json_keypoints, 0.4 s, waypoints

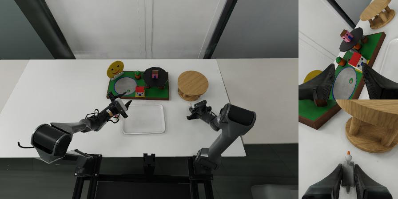R 326 -299 29, 71 32 -63, 43 -90 2, 22. L 318 101 172, 78 -58 -22, -55 -49 -68, 50. Camera -137 -21 907, 52 0 -86, 0 -100 0
{"right": {"points": [240.6, -337.7, 104.4, 317.0, -280.1, 29.1, 334.7, -317.7, 29.7]}, "left": {"points": [224.3, 170.9, 197.8, 299.2, 84.0, 148.1, 337.6, 118.1, 195.9]}}

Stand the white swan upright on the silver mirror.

{"right": {"points": [217.0, -317.6, 168.5, 300.4, -277.6, 90.6, 314.1, -302.4, 98.0]}, "left": {"points": [218.9, 178.4, 198.7, 288.4, 114.5, 116.6, 330.2, 127.5, 172.5]}}
